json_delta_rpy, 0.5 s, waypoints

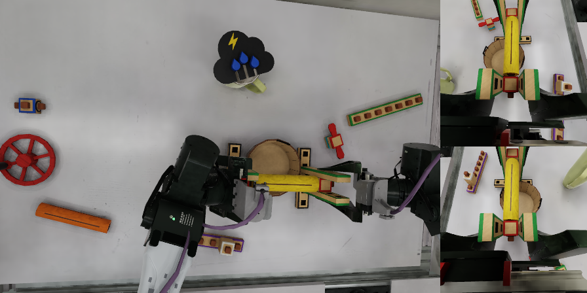R 339 -136 105, -2 89 -46, 100 1 -1, 63. L 343 57 113, -2 -88 -47, -100 3 -1, 63. Camera 449 208 702, -5 -17 -98, 4 -99 16

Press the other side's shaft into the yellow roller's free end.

{"right": {"position": {"x": -2.8, "y": -2.2, "z": -6.5}, "rotation": {"roll": -0.1, "pitch": 0.6, "yaw": -0.2}, "grip": 0.59}, "left": {"position": {"x": -0.8, "y": -5.7, "z": 0.4}, "rotation": {"roll": 1.3, "pitch": 0.3, "yaw": -0.5}, "grip": 0.60}}
